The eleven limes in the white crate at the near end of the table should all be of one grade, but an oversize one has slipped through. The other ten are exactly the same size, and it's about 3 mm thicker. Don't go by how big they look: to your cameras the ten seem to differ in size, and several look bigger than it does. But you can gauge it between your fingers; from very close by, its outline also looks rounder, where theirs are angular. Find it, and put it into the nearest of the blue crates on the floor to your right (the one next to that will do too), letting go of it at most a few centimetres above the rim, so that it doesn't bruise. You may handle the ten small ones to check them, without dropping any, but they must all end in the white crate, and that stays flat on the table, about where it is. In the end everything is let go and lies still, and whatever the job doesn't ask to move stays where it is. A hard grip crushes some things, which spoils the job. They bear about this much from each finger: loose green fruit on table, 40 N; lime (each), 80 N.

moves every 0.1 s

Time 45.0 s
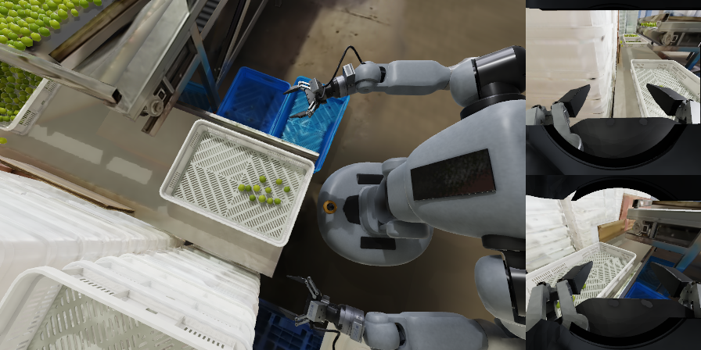C576 R517699368406524478477500597099e677667374 L512707207409529529530499595099e669673187

R498505493500501497500
R496509486500501493500
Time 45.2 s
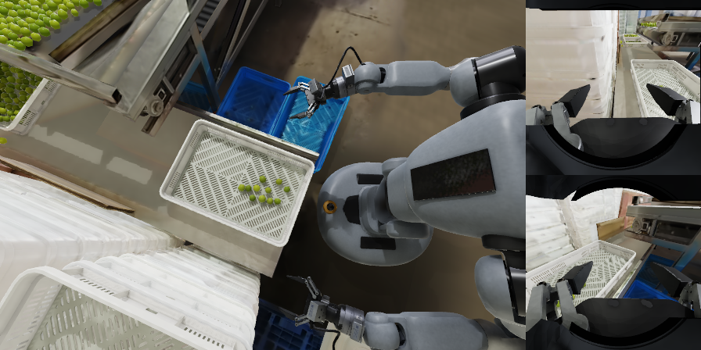C576 R517700367406526479478500598099e677668374 L512707207409529529530499595099e669673187

R491517466500502487500
R487523453500503482500
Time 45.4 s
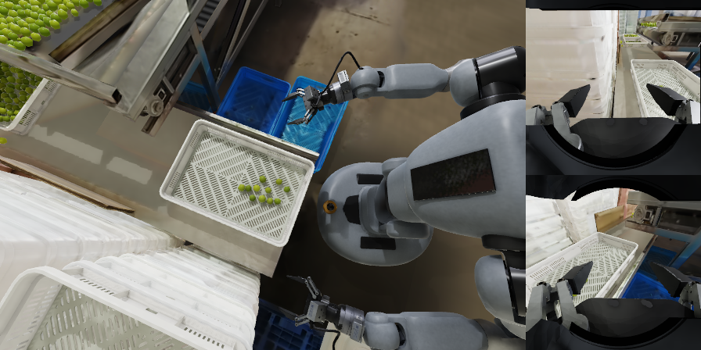C576 R515707361410539482482502598099e673671375 L512707207409529529530499595099e669673187

R485525439499502479500
R484526438500503478500
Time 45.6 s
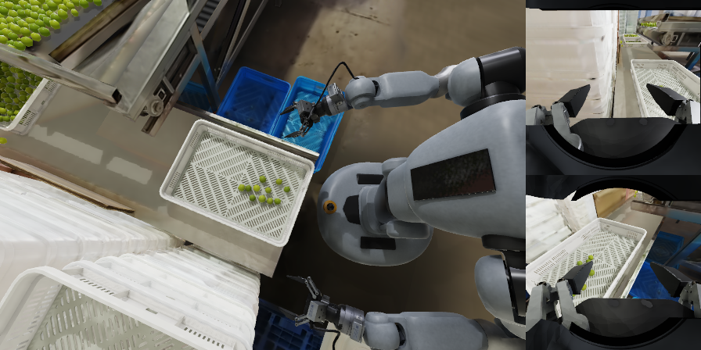C576 R513713350417554486486505599099e664676377 L512707207409529529530499595099e669673187

R482526435499503478500e408500567
R484529435500501477500e381485577
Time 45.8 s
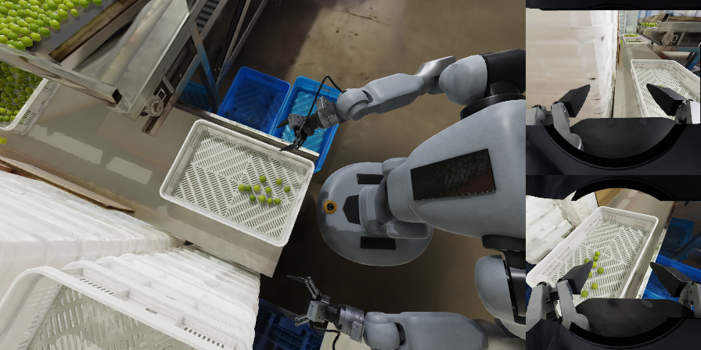C576 R509717338424564486490510599099e648678386 L512707207409529529530499595099e669673187

R487538438502502472500e364486553
R488544437504502469500e362498513
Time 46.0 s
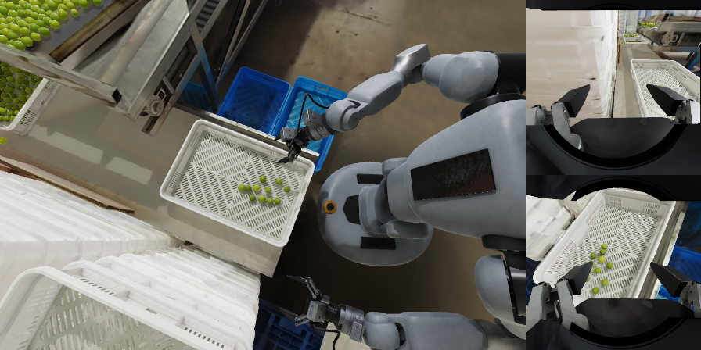C576 R508721329432572486493512599099e632676393 L512707207409529529530499595099e669673187

R486544437505502469500e371506480
R483540438504502472500e388510455
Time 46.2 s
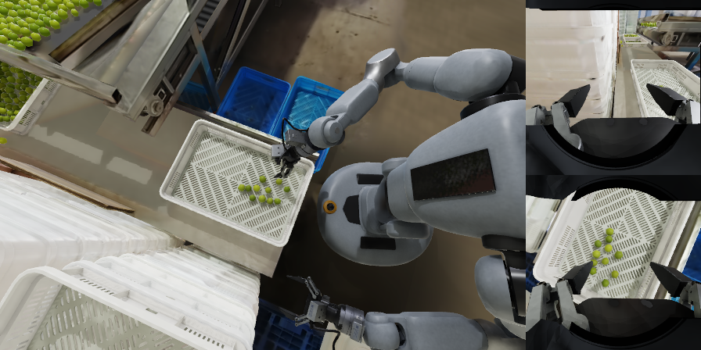C576 R507731317450586490498511599099e607678390 L512707207409529529530499595099e669673187

R482529450503502480500
R486525465502503484500
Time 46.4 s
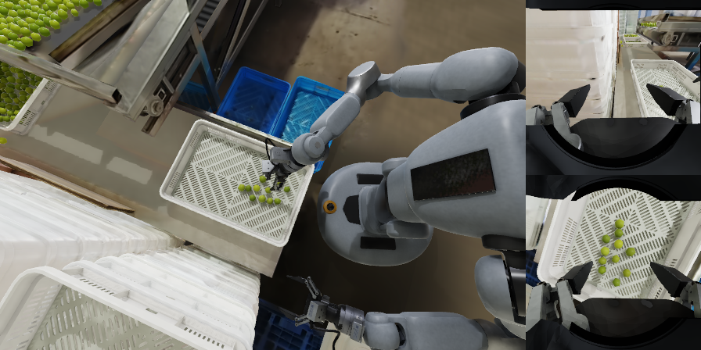C576 R504737304466594492501509600099e588680378 L512707207409529529530499595099e669673187

R491518477501502488500e461493478
R493511487501502493500e468485493
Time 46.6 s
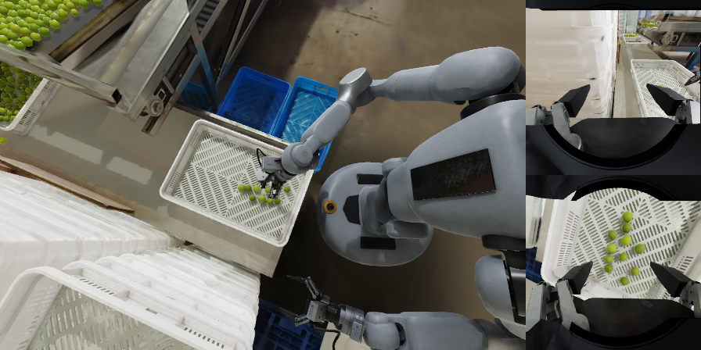C576 R503740299473596492503509600099e581679373 L512707207409529529530499595099e669673187

R495505499502501497500
R499503500
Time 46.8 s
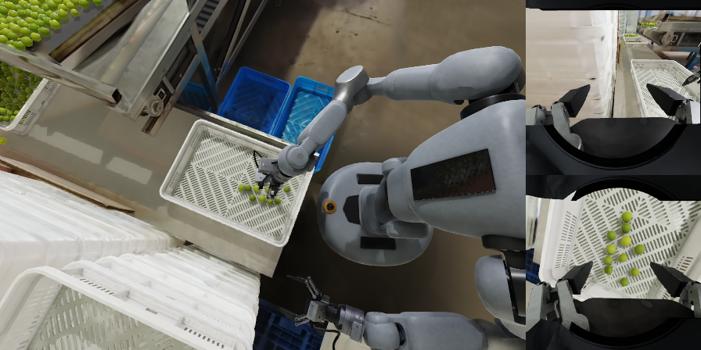C576 R502741299475597493504508600099e578677373 L512707207409529529530499595099e669673187

hold
hold
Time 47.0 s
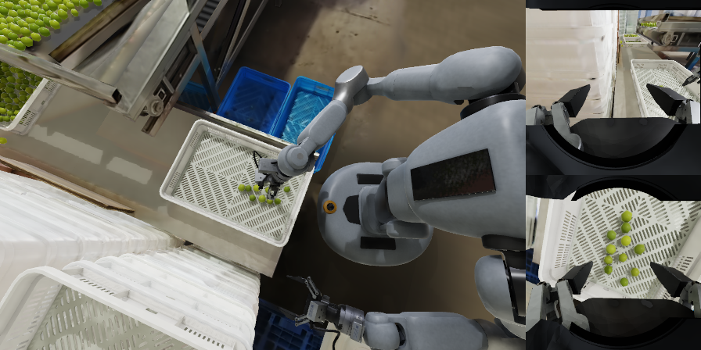C576 R502741299475597493504508600099e578677373 L512707207409529529530499595099e669673187

hold
hold
R495505502500499499460
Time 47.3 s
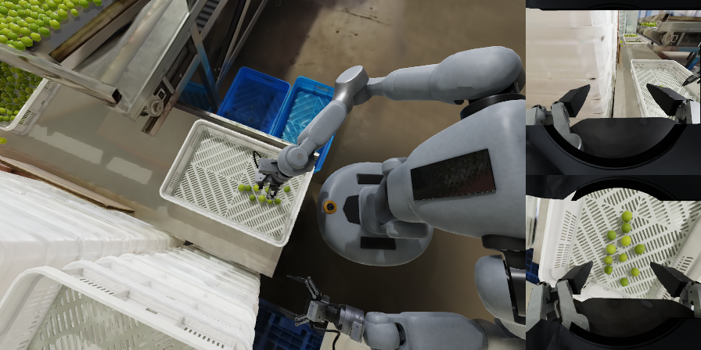C576 R502742299475597493503508600094e578677373 L512707207409529529530499595099e669673187

R491510504501497498460
R482524509503494496462e472474506
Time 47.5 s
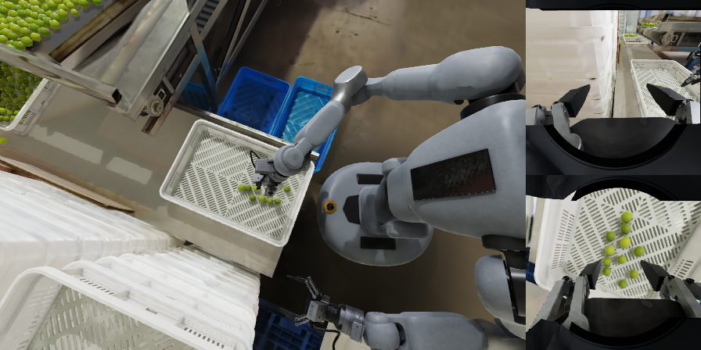C576 R500744298478597493500507600064e575675373 L512707207409529529530499595099e669673187

R476534511504491494481e451451509
R476537519507492494493
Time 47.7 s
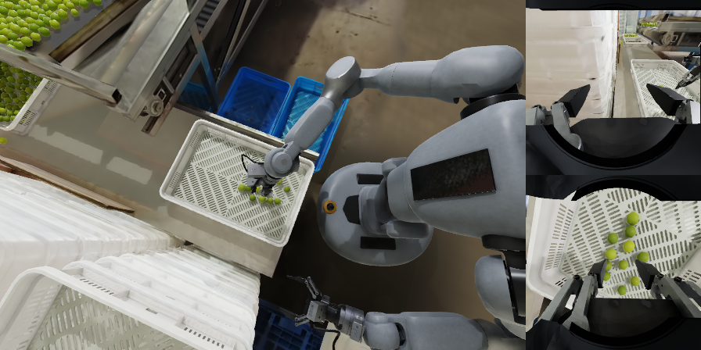C576 R495751299482598493493506600053e566666373 L512707207409529529530499595099e669673187

R480535520507494494500
R490527510504495495500e469468491
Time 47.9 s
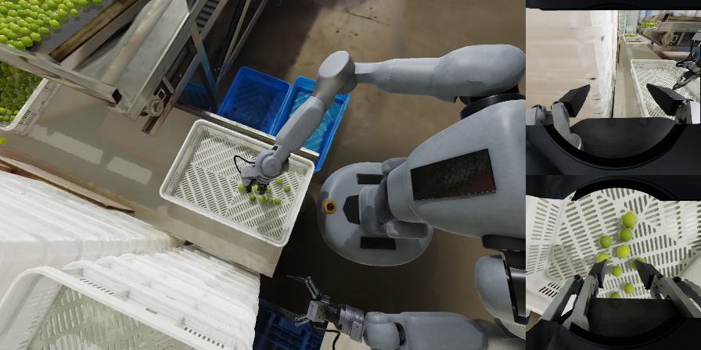C576 R492757301486599496489503599052e559659372 L512707207409529529530499595099e669673187

R493517509504497498500e480478492
R497508506
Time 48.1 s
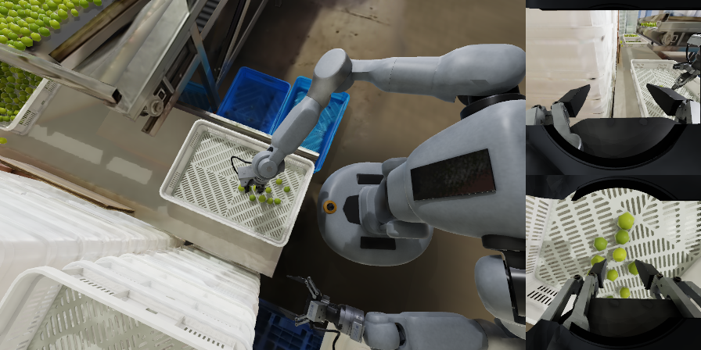C576 R491760303487599498488500599052e555655370 L512707207409529529530499595099e669673187

R500503501
hold
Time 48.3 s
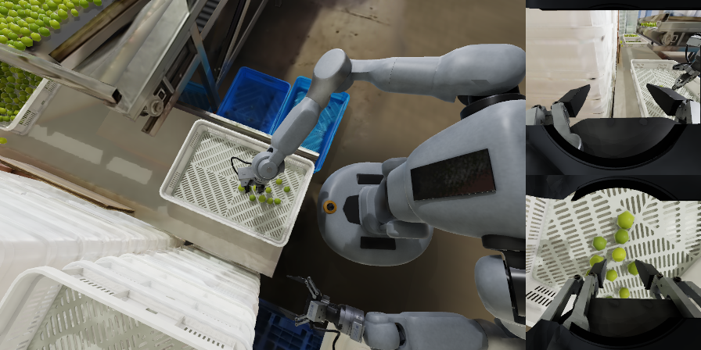C576 R491760303488599498487500599052e555655370 L512707207409529529530499595099e669673187

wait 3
R498509499
R497515499
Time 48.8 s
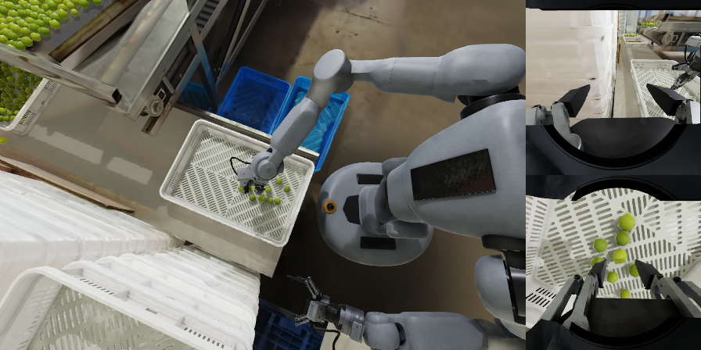C576 R490762303487599498488501599052e554655369 L512707207409529529530499595099e669673187

R499518500
R501512500e491488496
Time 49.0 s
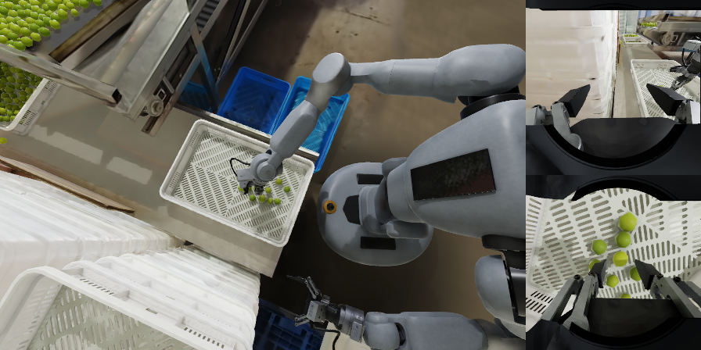C576 R490764303487599498488501599052e554656368 L512707207409529529530499595099e669673187

R501510500e488483496
R497507503
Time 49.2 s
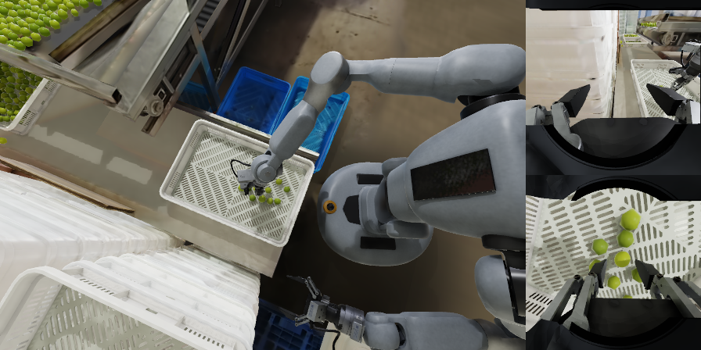C576 R490767302488599498488501599052e552652367 L512707207409529529530499595099e669673187

R499509503
R500509501
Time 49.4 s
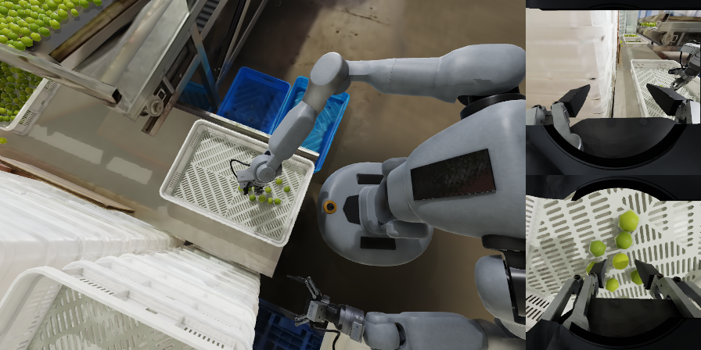C576 R490768303487599498488500599052e551652366 L512707207409529529530499595099e669673187

R501509500e492490494
R501509500e490487494
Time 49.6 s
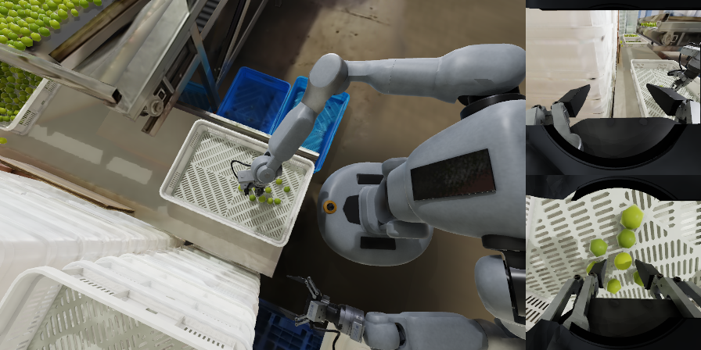C576 R490770302488599497488501599052e550651365 L512707207409529529530499595099e669673187

R498506503
R498503502500500500467
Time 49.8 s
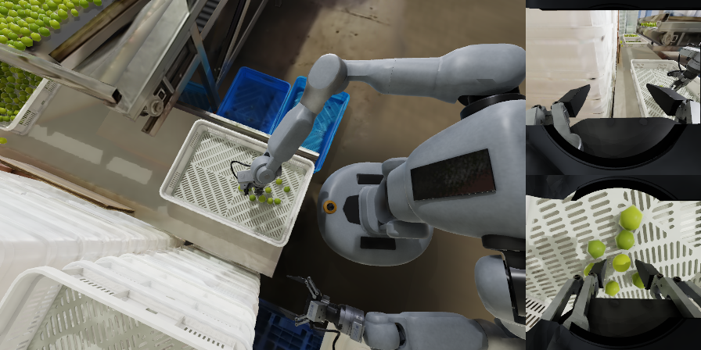C576 R490771302488599498488501599048e549649364 L512707207409529529530499595099e669673187

R500502500500500500467
R501501500500500500477
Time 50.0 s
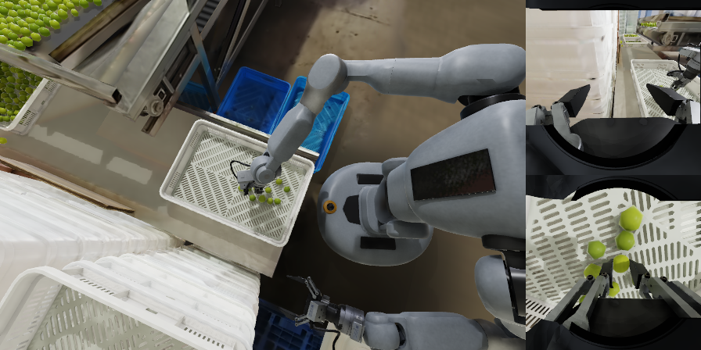C576 R489771302488599498488501599029e549649364 L512707207409529529530499595099e669673187

R501501500500499500491
R501500500500499500491
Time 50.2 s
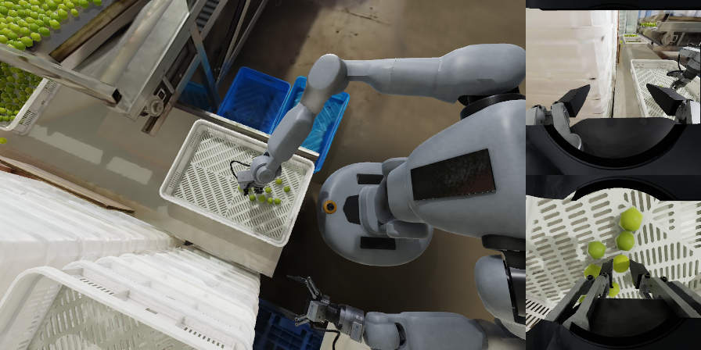C576 R489771302487599498488501599029e549649364 L512707207409529529530499595099e669673187

R501500500500500500491
R501501500
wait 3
R501495501
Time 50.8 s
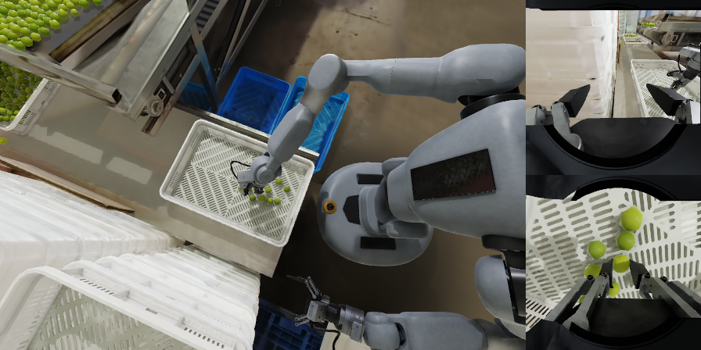C576 R490771302488599498487501599029e549649364 L512707207409529529530499595099e669673187

R501489501
R501474500
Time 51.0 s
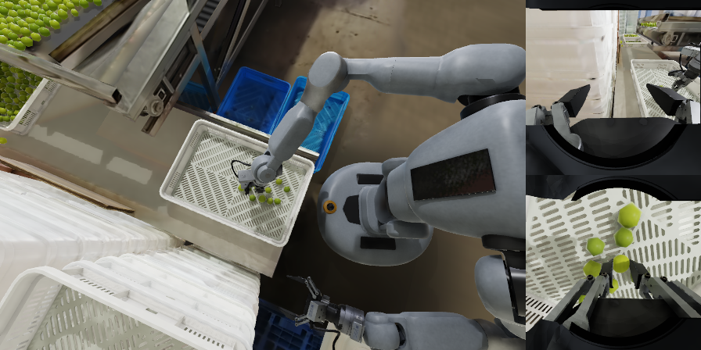C576 R491769303488599498488500599029e549648366 L512707207409529529530499595099e669673187

R501461499e493471514
R507448505e496462524
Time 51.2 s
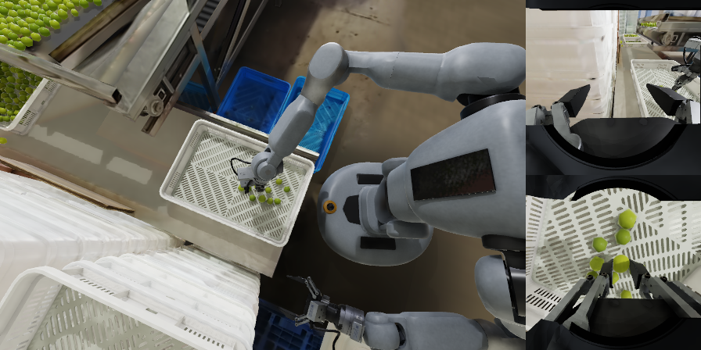C576 R491760303488599497489501599029e548642369 L512707207409529529530499595099e669673187

R514442514502499501490
R527452527503499501490
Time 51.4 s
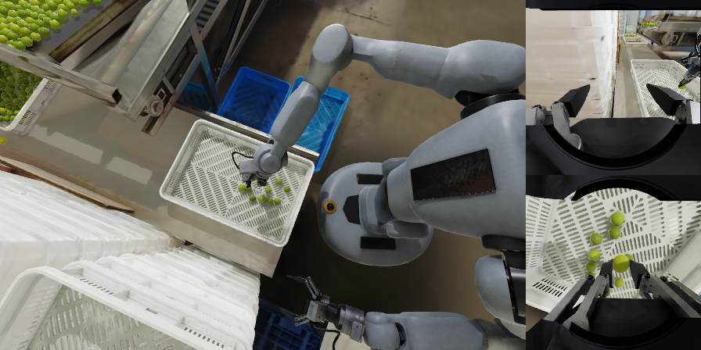C576 R495749308487599500489499599029e549635377 L512707207409529529530499595099e669673187

R536462532
R544478541502499501490
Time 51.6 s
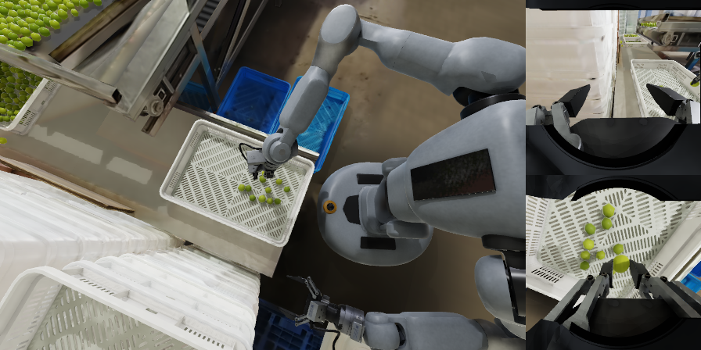C576 R500744314487599500488498599029e553631384 L512707207409529529530499595099e669673187

R545489545503499501490
R548496544503499500490
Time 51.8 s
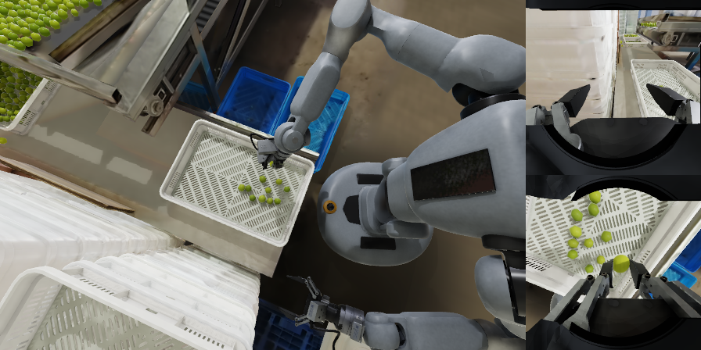C576 R508742324486599503488496599029e559628393 L512707207409529529530499595099e669673187

R547497546503499501490e538484537
R546497547503499501490e541484535
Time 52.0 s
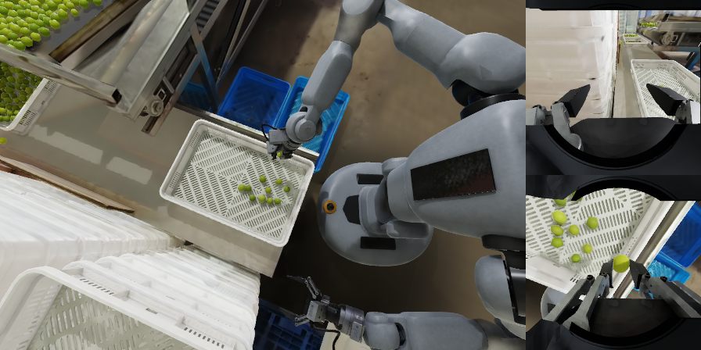C576 R519741336485599506488492599029e569625403 L512707207409529529530499595099e669673187

R548498546503500500490
R547499546503500500490
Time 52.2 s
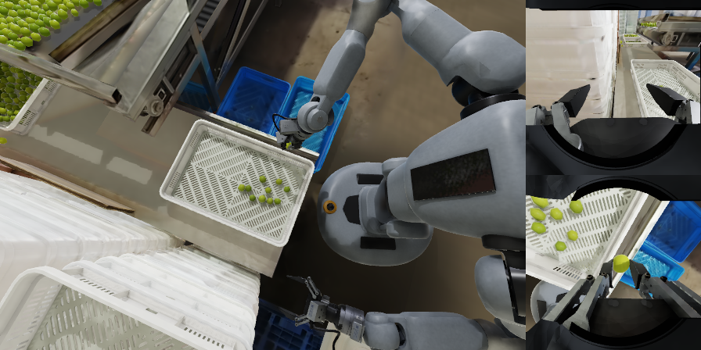C576 R525741344484598508489490599029e576623408 L512707207409529529530499595099e669673187

R547499545503500501490
R547504545504500501490
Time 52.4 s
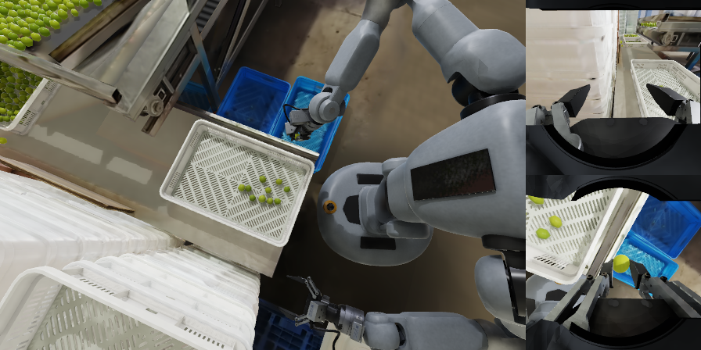C576 R536741357482598511489486598029e589620415 L512707207409529529530499595099e669673187

R548509544503500500490
R548518543503500500490
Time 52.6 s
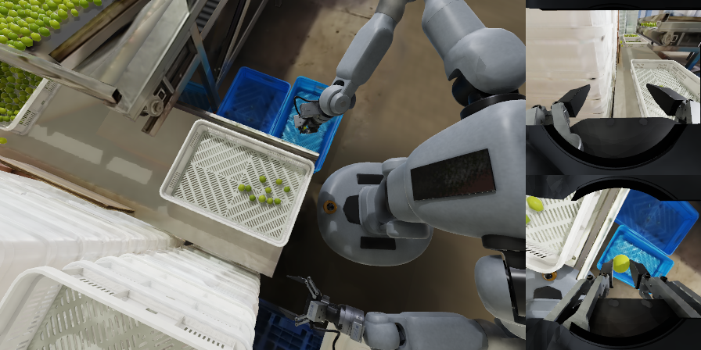C576 R544743367481597514489484598029e600619418 L512707207409529529530499595099e669673187

R547524544503501500490
R546534538503501499490
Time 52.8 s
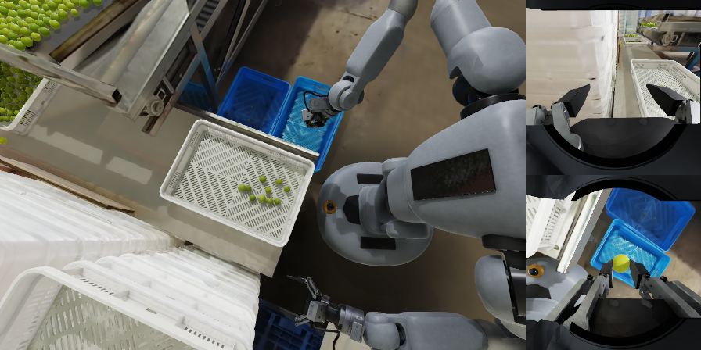C576 R552748375480597516489482598029e607618420 L512707207409529529530499595099e669673187

R542541536503501499490
R536550531503500499490
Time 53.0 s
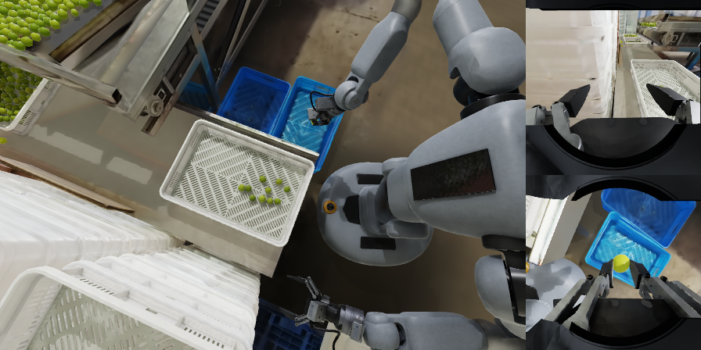C576 R559757381480596517490480597029e609619421 L512707207409529529530499595099e669673187

R532556529504501499490
R525561520503500499490
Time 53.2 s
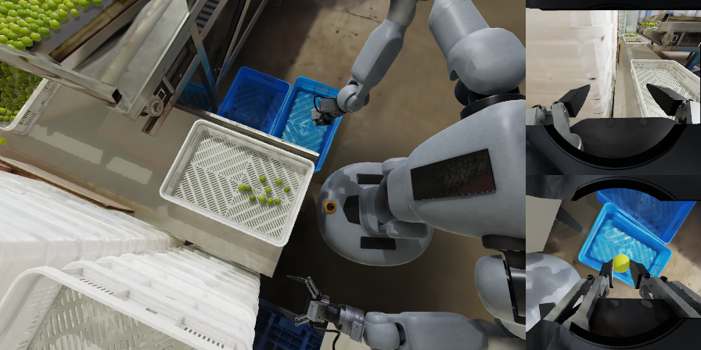C576 R564768386480596520490478597029e606623419 L512707207409529529530499595099e669673187

R520564515503500500490e476539489
R515566511e478546485
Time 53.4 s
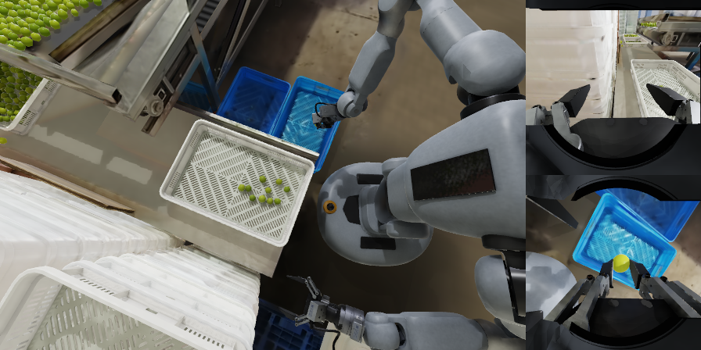C576 R568781388480596521490477597029e600631417 L512707207409529529530499595099e669673187

R512567507
R505567504
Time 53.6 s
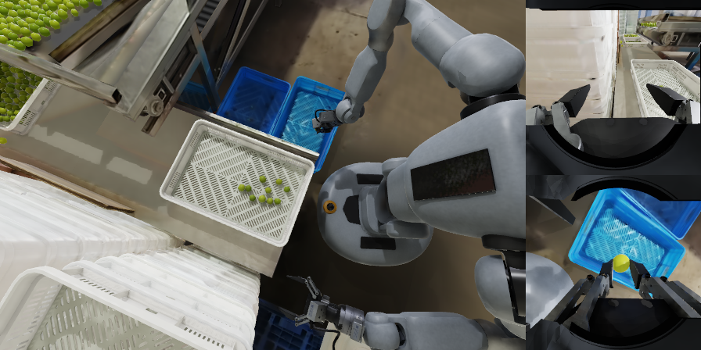C576 R570794388480596521490477597029e596641413 L512707207409529529530499595099e669673187

R504567504
R503567504e494554470
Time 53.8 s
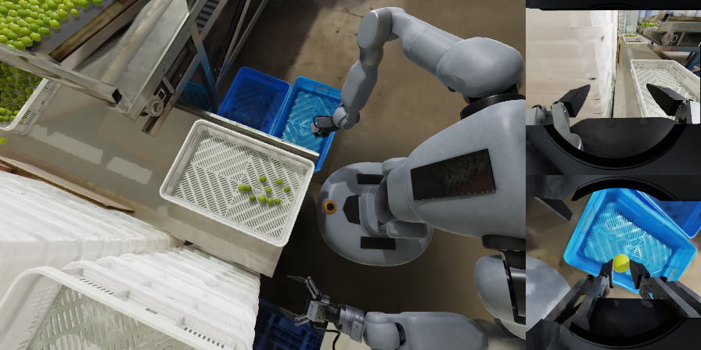C576 R571807388480596521490477597029e592651407 L512707207409529529530499595099e669673187

R503567505e502555467
R503566505
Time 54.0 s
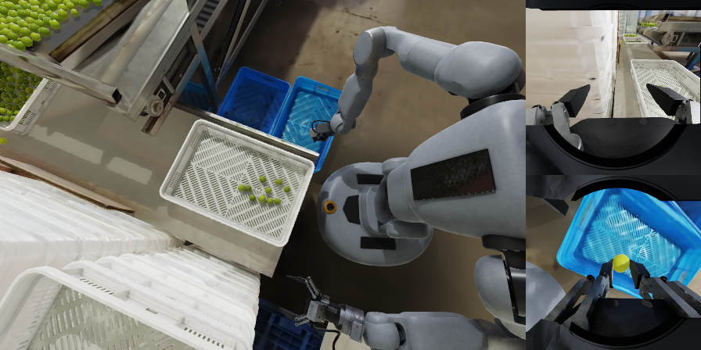C576 R572818388480596521490477597029e593659402 L512707207409529529530499595099e669673187

R503566505
R502560506
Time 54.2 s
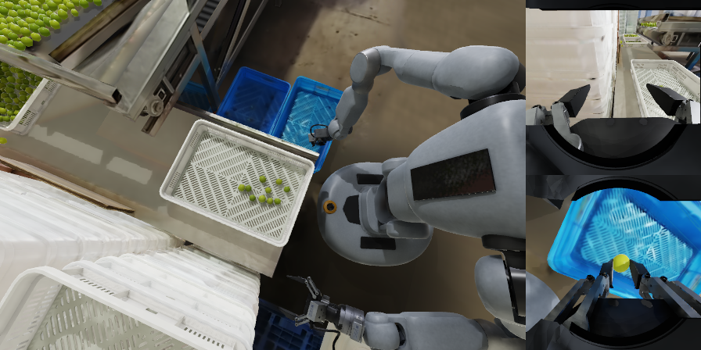C576 R573834387480596520490478597029e594672391 L512707207409529529530499595099e669673187

R502554508
R500542509
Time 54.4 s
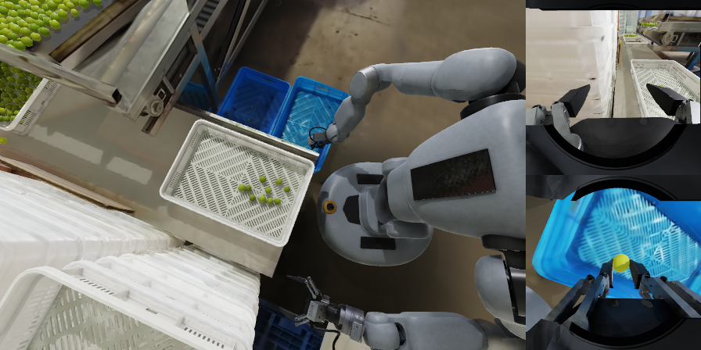C576 R574844386480596520490478597029e596681381 L512707207409529529530499595099e669673187

R499534508e519534454
R498521509e516524465
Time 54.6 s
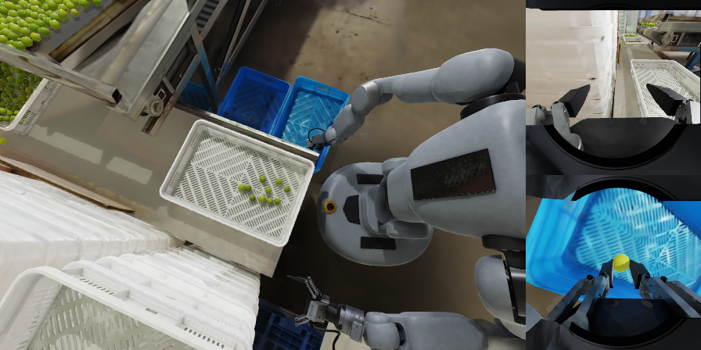C576 R574851386480596520489477597029e599687373 L512707207409529529530499595099e669673187

R500513509
R499505508
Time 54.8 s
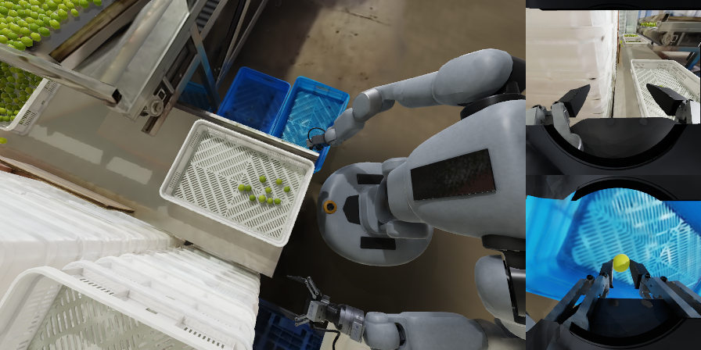C576 R573853388480596521490476597029e601690368 L512707207409529529530499595099e669673187

R499501504
hold
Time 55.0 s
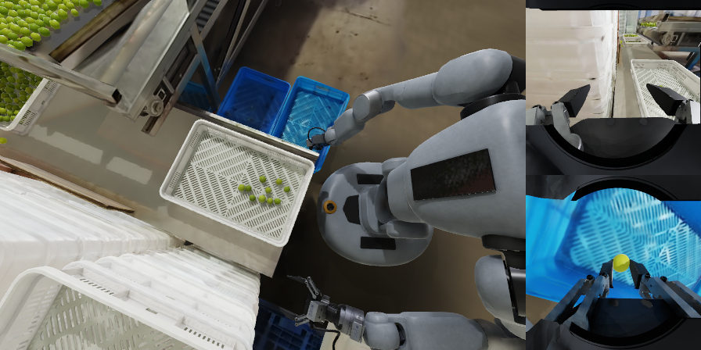C576 R573853389480595522490476597029e601690368 L512707207409529529530499595099e669673187

hold
hold
R500500499500500500515
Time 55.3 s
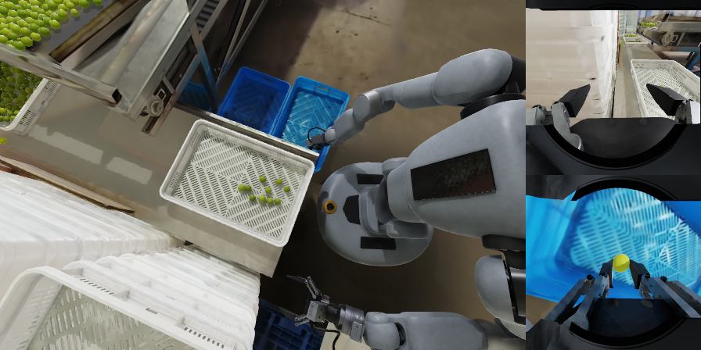C576 R573853389480595522490476597029e601690368 L512707207409529529530499595099e669673187

R500500499500500500515
R500500500500500500512
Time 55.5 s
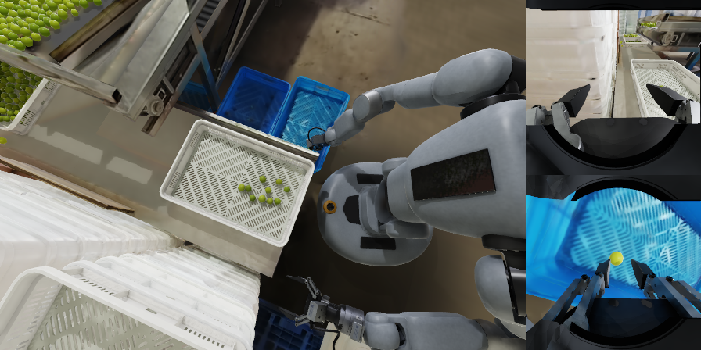C576 R574853388480595522490476597040e601690368 L512707207409529529530499595099e669673187

hold
hold
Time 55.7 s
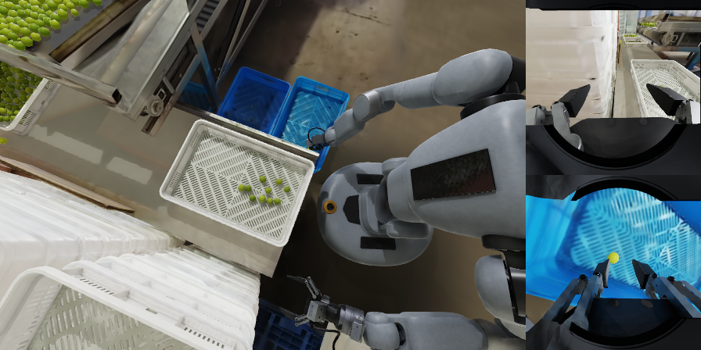C576 R574853388480595522490476597042e601690368 L512707207409529529530499595099e669673187

hold
hold
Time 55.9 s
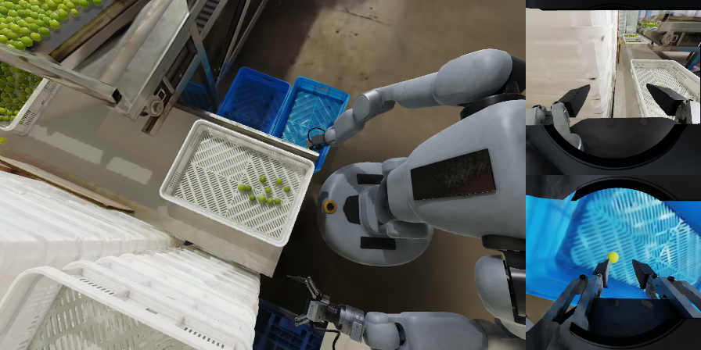C576 R574853388480595522490476597042e601690368 L512707207409529529530499595099e669673187

R500494500500500500527
R500488499500500500527
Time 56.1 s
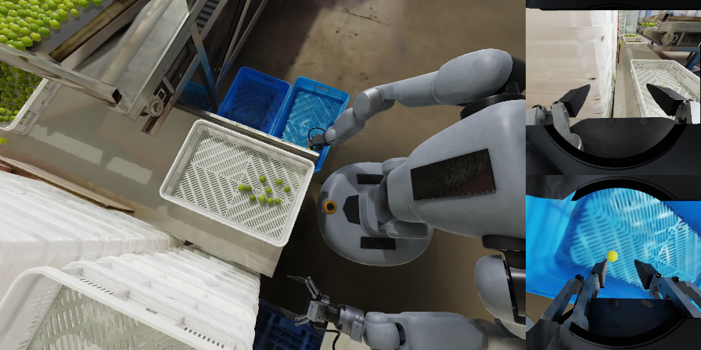C576 R574851389480595523491475596057e601689371 L512707207409529529530499595099e669673187

R500477496500499500519
R501470491499499500505
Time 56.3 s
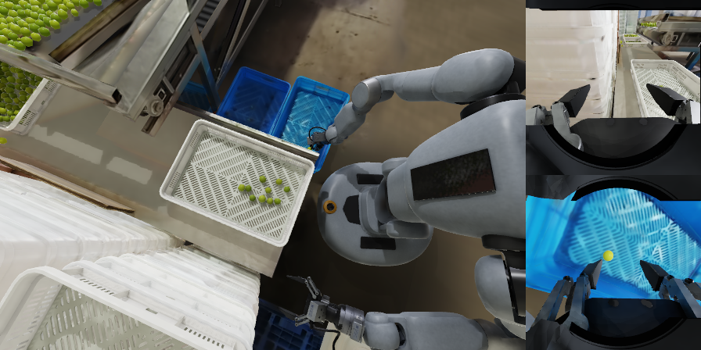C576 R574846390480595524490474596069e599684379 L512707207409529529530499595099e669673187

R503464487
R503462486
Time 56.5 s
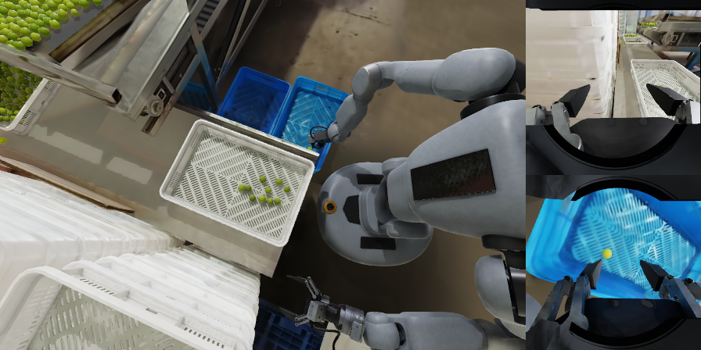C576 R574839390480595524490474596069e597678387 L512707207409529529530499595099e669673187

R502468487
R502475488e505481522
